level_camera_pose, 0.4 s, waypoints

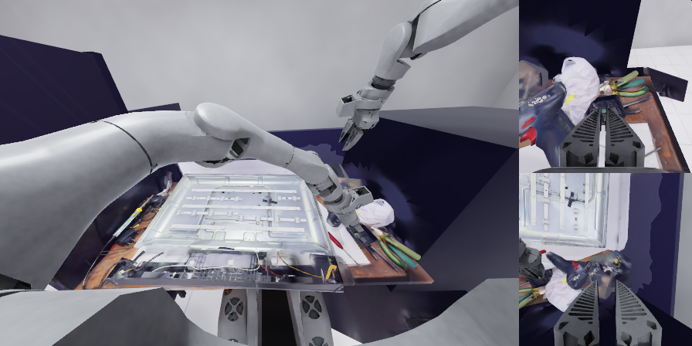R 356 219 604, 0 90 44, 0 -44 90, 38. L 384 508 403, 61 78 9, 3 9 -100, 10. Base. Camera 565, -2 50 87, 100 5 0
R589555401500590544500456590038 L596627351561578509503509400010 B500500500

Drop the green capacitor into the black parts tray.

R589555401500590544500456590039 L600632350561579508503508400023
